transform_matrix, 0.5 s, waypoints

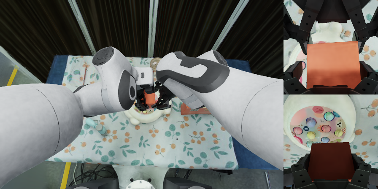R 423 -69 158, -2 54 -84, -100 -3 0, 60. L 427 -38 161, 1 -37 -93, -100 -1 -1, 85. Camera 146 -23 824, 41 1 -91, 0 -100 -1
right matrix: 0.026 -1.000 -0.015 0.423 -0.840 -0.030 0.541 -0.069 -0.541 -0.002 -0.841 0.158; gripper: 0.060
left matrix: 0.000 -1.000 0.014 0.427 -0.927 -0.005 -0.374 -0.038 0.374 -0.013 -0.927 0.161; gripper: 0.085

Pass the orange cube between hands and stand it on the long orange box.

right matrix: 0.013 -1.000 -0.006 0.426 -0.841 -0.014 0.541 -0.076 -0.542 -0.001 -0.841 0.158; gripper: 0.020
left matrix: 0.016 -1.000 0.013 0.426 -0.928 -0.019 -0.371 -0.029 0.371 -0.006 -0.929 0.160
